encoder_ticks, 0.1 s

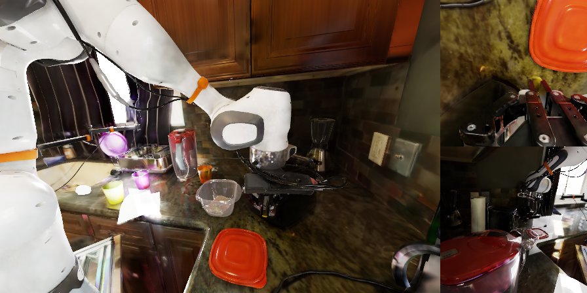R joints 29 8 -47 -129 18 136 -82, 519 -150 99, 6 9 -99, -77 64 1, 12. Camera 222 -421 426, 48 83 -29, 85 -52 -7
2375,2135,1510,579,2253,3600,1113,12

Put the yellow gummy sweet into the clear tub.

2420,2005,1519,508,2103,3592,1190,0
